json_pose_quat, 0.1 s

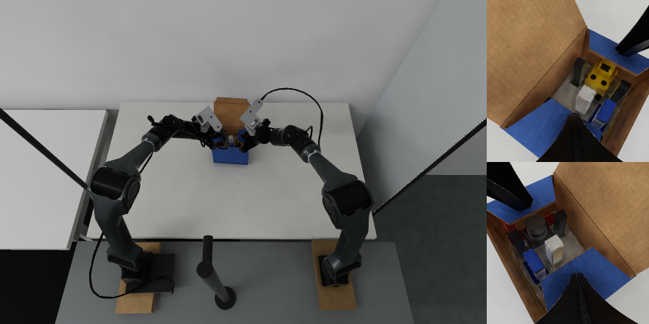R 416 -19 151, 44 51 -74, 81 -58 8, 0. L 421 77 151, 37 -61 -70, -84 -54 2, 0. Camera -160 -27 1014, 48 1 -88, 3 -100 0
{"right": {"position": [0.416, -0.019, 0.151], "rotation": [0.132, -0.823, -0.436, -0.338], "gripper": 0.000}, "left": {"position": [0.421, 0.077, 0.151], "rotation": [0.192, 0.811, -0.440, 0.334], "gripper": 0.000}}

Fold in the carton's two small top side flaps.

{"right": {"position": [0.421, -0.008, 0.144], "rotation": [0.162, -0.834, -0.401, -0.343]}, "left": {"position": [0.425, 0.078, 0.144], "rotation": [0.181, 0.810, -0.442, 0.339]}}
